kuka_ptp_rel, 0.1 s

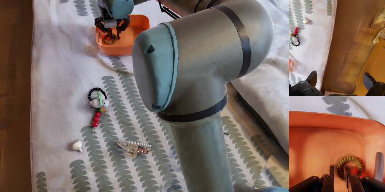R joints 90 -45 71 -115 -91 18, 750 -128 37, -1 0 -100, 30 95 0, 21. L joints 72 -126 111 -103 -82 -14, 375 321 430, 48 1 -88, 1 100 2, 88. Camera 144 3 760, 39 -17 -91, -39 -92 0

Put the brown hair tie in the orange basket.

R: PTP_REL {A1 -0.10, A2 -0.28, A3 0.15, A4 -0.07, A5 0.27, A6 -0.10}
R: GRIP(32.8)
